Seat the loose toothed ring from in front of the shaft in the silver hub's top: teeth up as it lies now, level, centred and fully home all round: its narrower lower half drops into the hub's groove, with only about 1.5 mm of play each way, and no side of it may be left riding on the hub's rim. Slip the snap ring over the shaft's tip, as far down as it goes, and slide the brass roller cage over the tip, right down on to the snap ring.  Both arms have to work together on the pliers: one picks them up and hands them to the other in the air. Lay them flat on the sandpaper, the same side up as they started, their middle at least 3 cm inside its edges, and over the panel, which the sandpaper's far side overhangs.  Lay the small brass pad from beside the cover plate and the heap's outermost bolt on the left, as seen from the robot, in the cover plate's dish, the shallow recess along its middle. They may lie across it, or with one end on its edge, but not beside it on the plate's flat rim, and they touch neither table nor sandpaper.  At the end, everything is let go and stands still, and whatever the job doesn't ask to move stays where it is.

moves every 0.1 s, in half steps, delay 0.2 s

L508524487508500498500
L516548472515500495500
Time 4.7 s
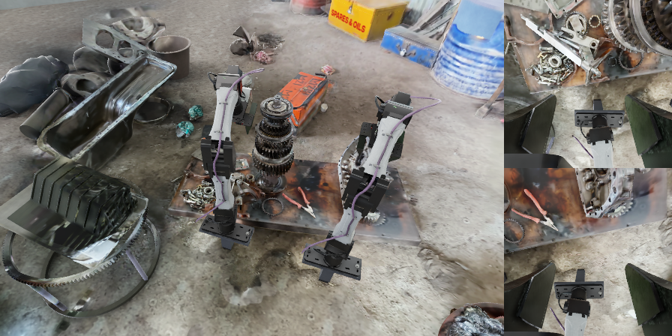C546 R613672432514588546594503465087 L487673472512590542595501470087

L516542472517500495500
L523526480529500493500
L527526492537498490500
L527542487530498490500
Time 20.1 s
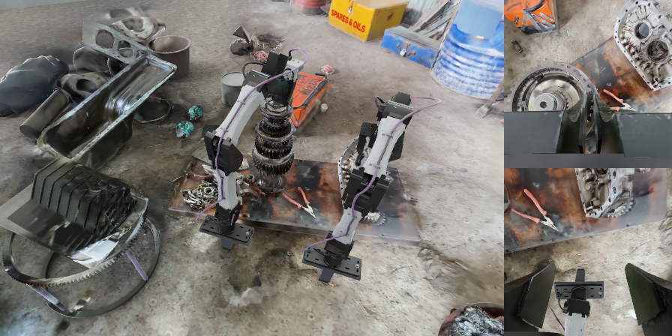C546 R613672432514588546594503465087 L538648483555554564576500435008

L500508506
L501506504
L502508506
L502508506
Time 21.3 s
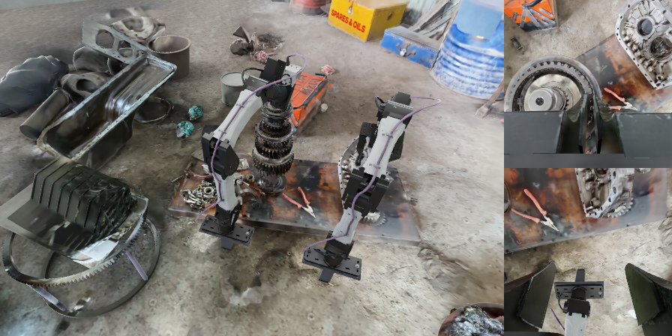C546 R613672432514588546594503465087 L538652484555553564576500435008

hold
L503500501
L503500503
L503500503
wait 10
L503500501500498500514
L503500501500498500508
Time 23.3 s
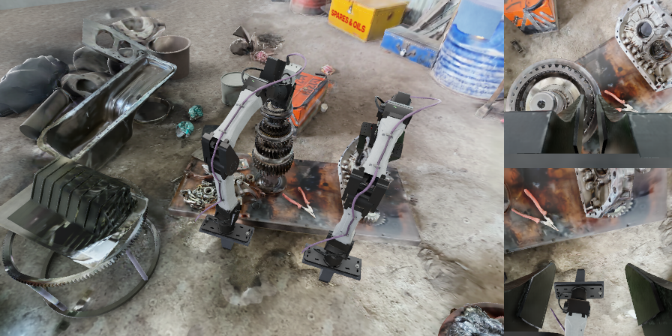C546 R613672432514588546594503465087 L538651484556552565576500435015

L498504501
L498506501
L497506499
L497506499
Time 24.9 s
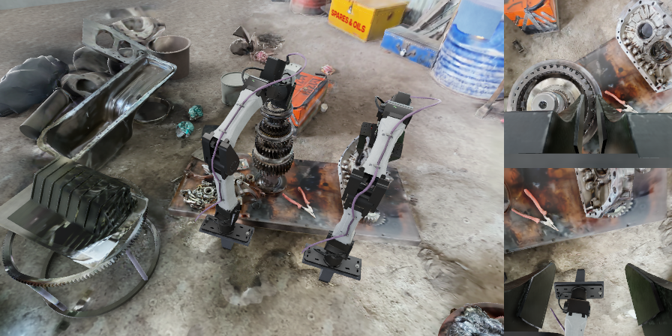C546 R613672432514588546594503465087 L538651485555552565576500435015

L499424484500498500500
L492430463499492503500
L484482431494484506500
L480520418492478507500
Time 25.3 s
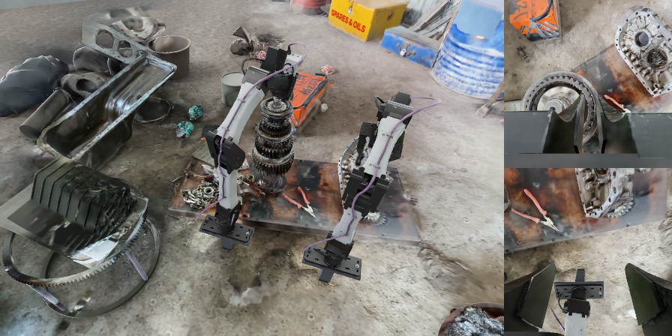C546 R613672432514588546594503465087 L539638483556548568577501436015

L471548417490472507500
L464542425496466501500
L459532437505460496500
L462536447508458493500
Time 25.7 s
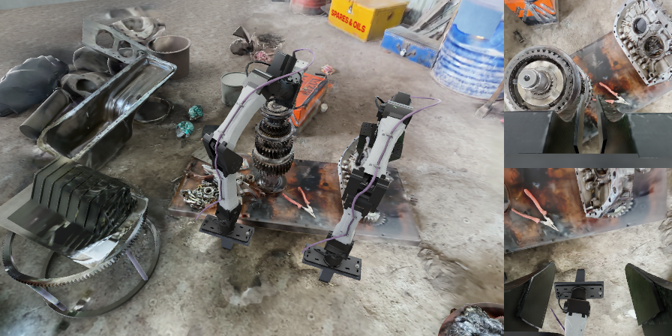C546 R613672432514588546594503465087 L538646469548557567581502441015

L476514476512466490500
L479520492513466488512
L479532498513464488512
L475554487512464490508
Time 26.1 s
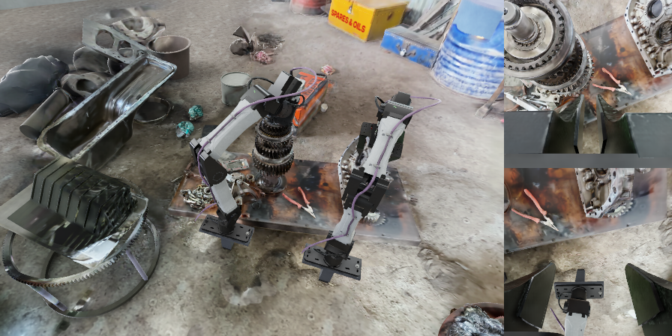C546 R613672432514588546594503465087 L534653460537558573588504453019

L482528491511472488500
L481528500512470486509
L478536505514468483509
L475560500511468488505
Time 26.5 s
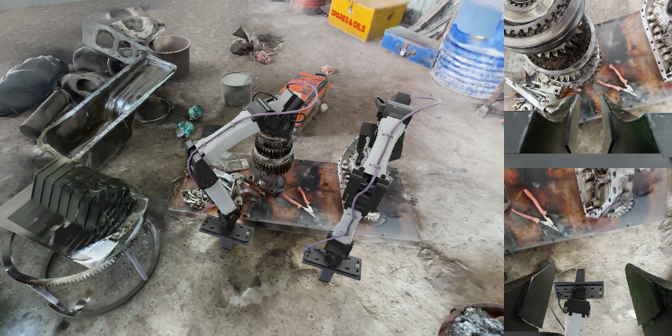C546 R613672432514588546594503465087 L531663456527557578593506464029

L482538502511476488500
L485536505510474486508
L483544505512472486508
L477564499511470488506
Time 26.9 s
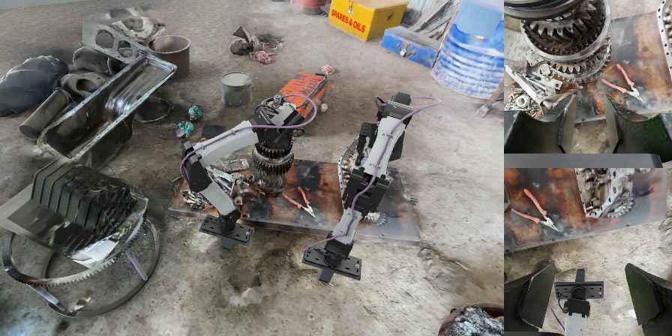C546 R613672432514588546594503465087 L528674455518556581596506474037

L482544502510476491500
L482540504511474488509
L480546502511472488508
L474568498510470493505
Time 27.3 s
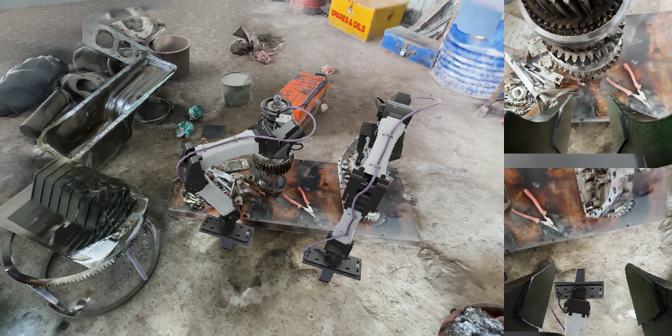C546 R613672432514588546594503465087 L525685453510555583599506485046

L479550498508476493500
L479548498510476491509
L478554497510474493509
L472576492509472495505
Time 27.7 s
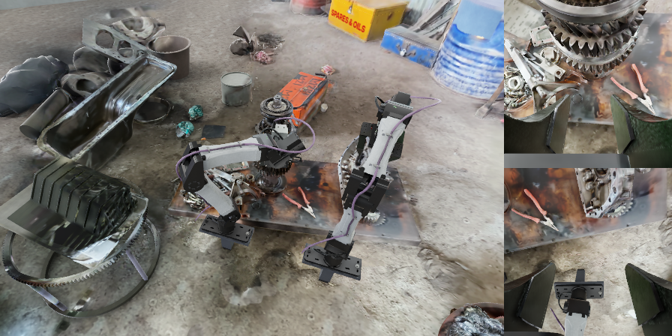C546 R613672432514588546594503465087 L523695451502554584600504495054

L478556497510476497500
L475558495510476499508
L472562492510476499508
L465580488508474504506
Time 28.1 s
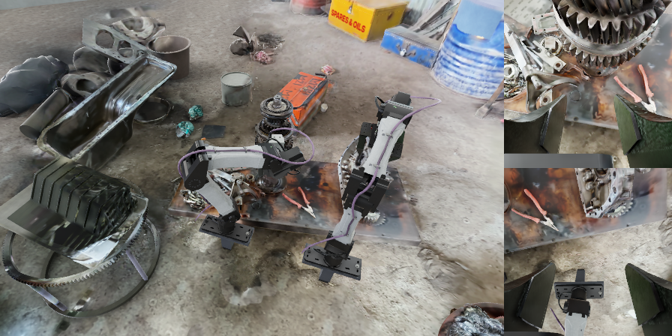C546 R613672432514588546594503465087 L521706449494553585600501507065

L467560494508478504500
L465560494508478504500
L458564494508476506500
L453582492507474510500
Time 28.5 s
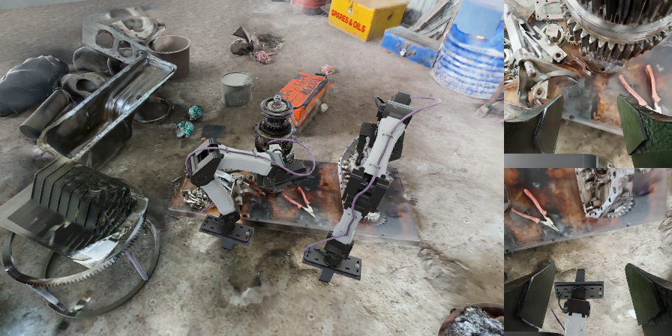C546 R613672432514588546594503465087 L520716447487553584599499516068

L459560496507480510500
L461556504508478506500
L463558510507476502500
L458578513506472505500
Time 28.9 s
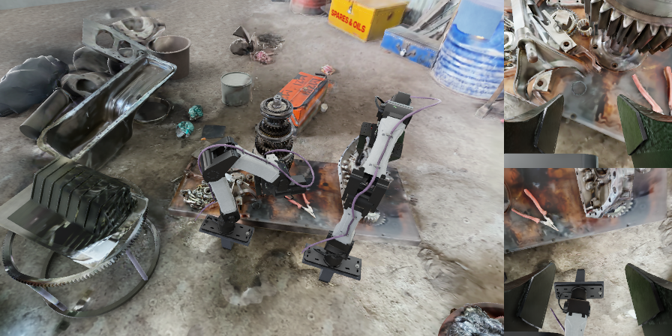C546 R613672432514588546594503465087 L517728445477553582596501527068

L464558513506478505500
L467558521505478503500
L470562524502476499500
L463574529501474504500
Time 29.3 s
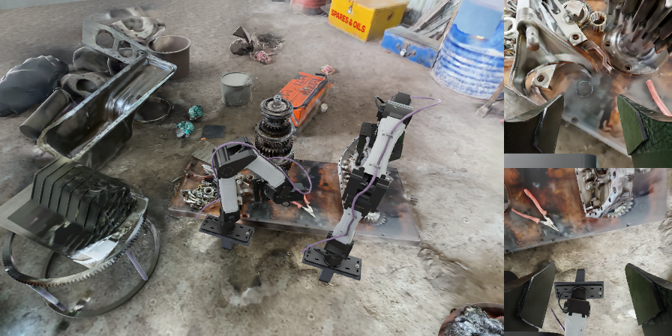C546 R613672432514588546594503465087 L514738447467552579593501538068

L467562521499480504500
L475554514501486502500
L479546507501492502500
L476546503497494505500
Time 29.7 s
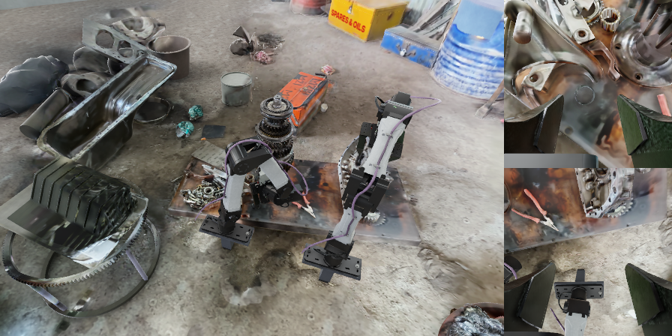C546 R613672432514588546594503465087 L512749451459552575588500548068

L473542502497494505500
L475534502497494505500
L475530500496496508500
L474528498495496510500
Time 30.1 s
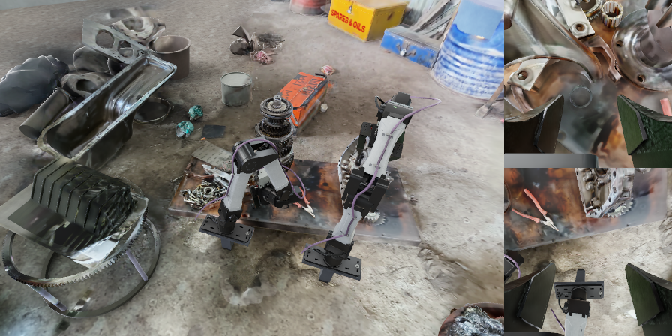C546 R613672432514588546594503465087 L512754452458552575586497550068

L470526497495496510500
L469526495495496512500
L469524495495496510500
L468518493494496513500
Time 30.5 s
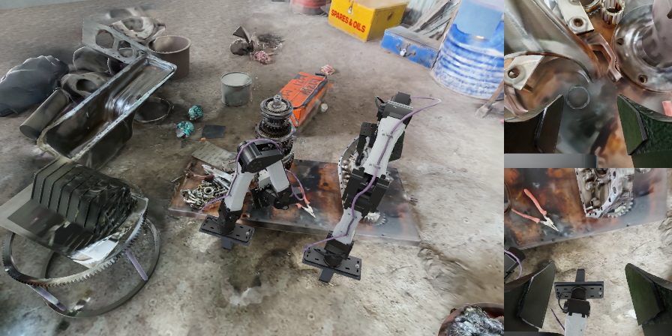C546 R613672432514588546594503465087 L512758453458552574586497551068

L468512493495496510500
L468508493495498510500
L470508493495498510500
L468508491494498513500
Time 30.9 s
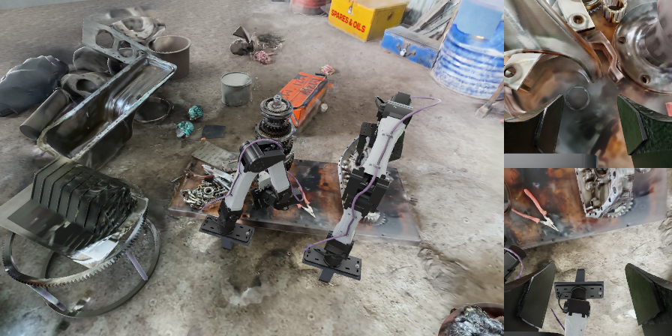C546 R613672432514588546594503465087 L512759453458552574586496552068

L468506491494498513500
L470506491494498513500
L477504493495500510500
L486502494497500509500
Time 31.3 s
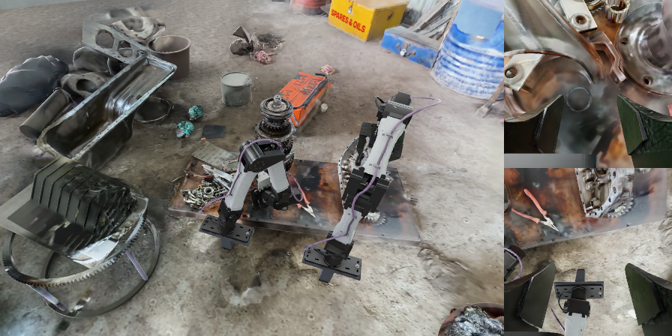C546 R613672432514588546594503465087 L510759453456552573585498553068

L490500495496500508500
L492498496497500505500
L497496499
hold
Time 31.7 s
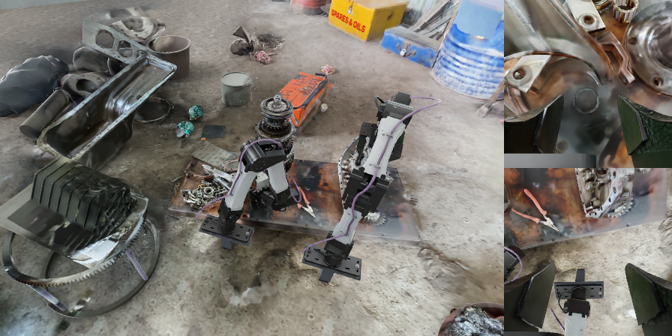C546 R613672432514588546594503465087 L508760452454552572585501553068

hold
L503496501
L504498501
L505498503
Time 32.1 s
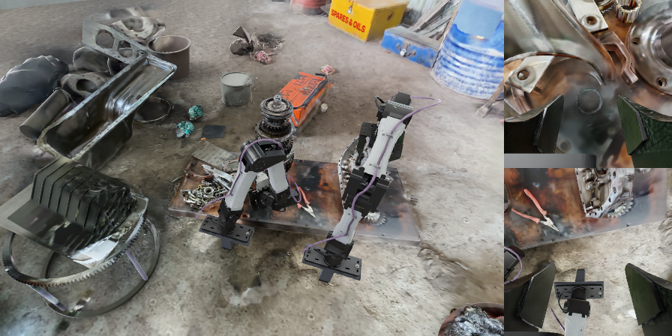C546 R613672432514588546594503465087 L508760452454552572585502553068

L505498503
L505498503
L505498503
L505498503
L504514499500500500496
L503528497
L503538497
L508540498
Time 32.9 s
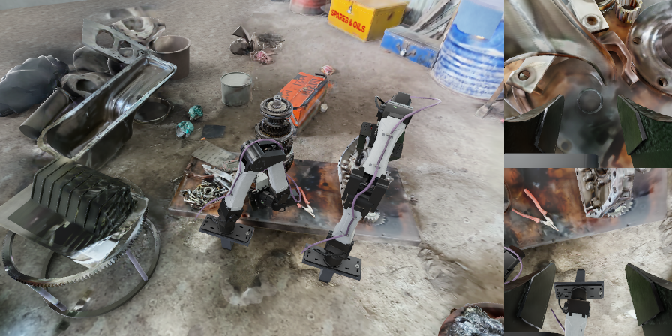C546 R613672432514588546594503465087 L507761451453551572585505553064

L515536500503500491500
L518532503505500490500
L516532503505500490500
L513532502505500490500
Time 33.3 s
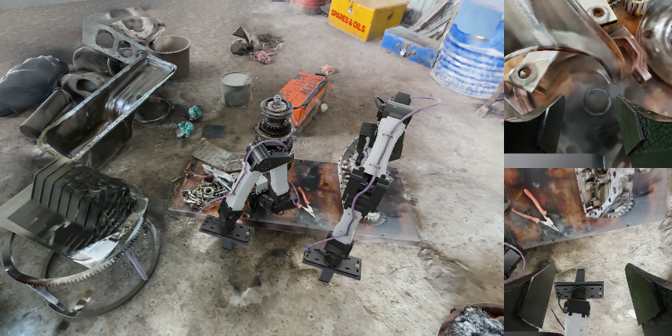C546 R613672432514588546594503465087 L506764451452551571585507553064

L514530504505500490500
L513528502505500490500
L511524501504500492500
L509518501504500492500
